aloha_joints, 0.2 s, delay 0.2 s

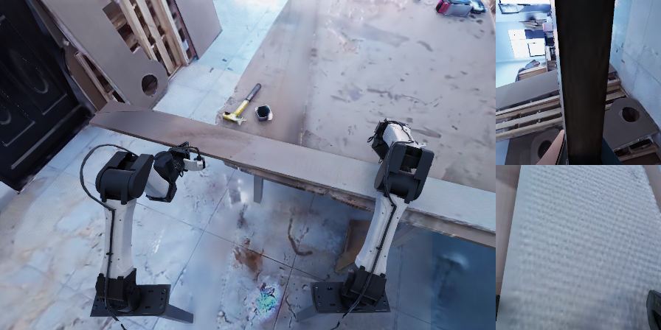R joints -22 147 119 -74 52 88, 367 -597 26, -41 -68 -61, -91 33 24, 98. L joints -8 140 59 71 5 93, 547 214 9, 96 -23 -19, -17 7 -98, 16. Camera -97 -28 837, 55 0 -83, -1 -100 -1
[-0.145, 2.451, 1.023, 1.237, 0.089, 1.615, 0.17, -0.379, 2.562, 2.068, -1.291, 0.904, 1.529, 1.00]

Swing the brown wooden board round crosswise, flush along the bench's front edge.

[-0.148, 2.509, 1.051, 1.318, 0.214, 1.596, 0.09, -0.391, 2.500, 1.988, -1.292, 0.849, 1.523, 1.00]
